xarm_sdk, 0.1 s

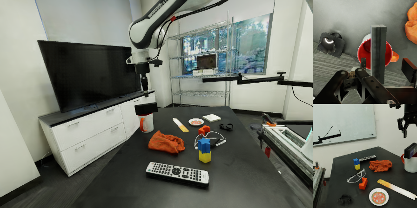R 668 -183 220, 0 -2 -100, -35 94 -2, 60. Camera 425 455 360, 28 -92 -28, -96 -25 -12
arm.set_servo_cartesian([668.2, -183.0, 219.7, -179.0, -0.3, -159.7])
arm.set_gripper_position(582)

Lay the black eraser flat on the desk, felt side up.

arm.set_servo_cartesian([678.5, -182.9, 218.2, -180.1, 0.0, -158.6])
arm.set_gripper_position(584)
